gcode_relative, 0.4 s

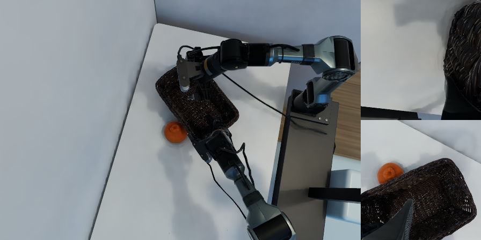R 426 -210 236, 45 9 -89, 41 -90 12, 100. L 281 -119 76, -6 -42 -91, 77 -60 23, 13. Camera 368 105 1066, 6 -22 -97, -97 -25 -1

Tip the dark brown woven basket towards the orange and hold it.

T2 G91 G1 X-3.6 Y0.3 Z4.4 A1.7 B-1.1 C-1.0 S0.0
